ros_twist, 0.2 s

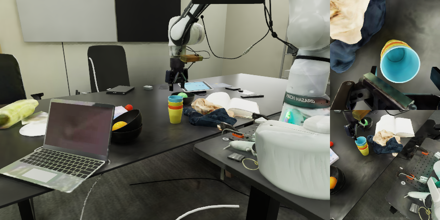R 544 137 183, -1 1 -100, -24 97 1, 88. Camera -333 775 418, 80 -51 -30, -54 -84 0

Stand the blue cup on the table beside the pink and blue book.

twist: {linear: {x: 0.002, y: 0.000, z: 0.003}, angular: {x: 0.00, y: 0.00, z: 0.00}}
gripper: {position: 0.089}
